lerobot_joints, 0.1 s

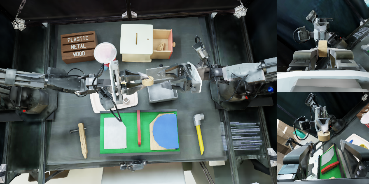R joints 0 -34 63 1 -31 45, -4 -103 282, 0 100 0, 70 0 -72, 65. L joints -2 -2 36 -6 -34 51, -5 -47 281, 0 -100 0, -70 0 -71, 18. Camera -168 -18 852, 21 -1 -98, -6 -100 -1
{"right_j1.pos": -0.5, "right_j2.pos": -33.6, "right_j3.pos": 63.1, "right_j4.pos": 1.2, "right_j5.pos": -30.5, "right_j6.pos": 45.2, "right_grip.pos": 97, "left_j1.pos": -2.4, "left_j2.pos": -1.8, "left_j3.pos": 35.9, "left_j4.pos": -6.3, "left_j5.pos": -34.3, "left_j6.pos": 51.2, "left_grip.pos": 26}

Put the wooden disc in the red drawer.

{"right_j1.pos": 1.4, "right_j2.pos": -28.0, "right_j3.pos": 59.9, "right_j4.pos": 5.0, "right_j5.pos": -33.7, "right_j6.pos": 40.8, "right_grip.pos": 98, "left_j1.pos": -2.6, "left_j2.pos": -1.6, "left_j3.pos": 35.5, "left_j4.pos": -6.1, "left_j5.pos": -34.1, "left_j6.pos": 50.9, "left_grip.pos": 0}
